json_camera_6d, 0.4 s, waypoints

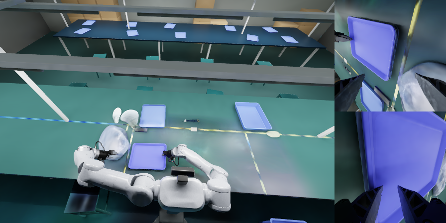R -37 412 1242, -66 35 67, -75 -43 -51, 23. L -446 371 1125, 61 29 74, -76 49 43, 82. Camera 1276, 1 -64 -77
{"right": {"position": [-0.037, 0.412, 1.242], "rotation": [-0.107, 0.831, -0.546, -0.746, -0.430, -0.509], "gripper": 0.023}, "left": {"position": [-0.446, 0.371, 1.125], "rotation": [0.237, 0.818, -0.524, -0.756, 0.494, 0.429], "gripper": 0.082}}

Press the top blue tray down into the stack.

{"right": {"position": [0.003, 0.393, 1.204], "rotation": [-0.122, 0.821, -0.558, -0.748, -0.446, -0.492], "gripper": 0.035}, "left": {"position": [-0.446, 0.371, 1.125], "rotation": [0.236, 0.818, -0.525, -0.756, 0.494, 0.430], "gripper": 0.082}}
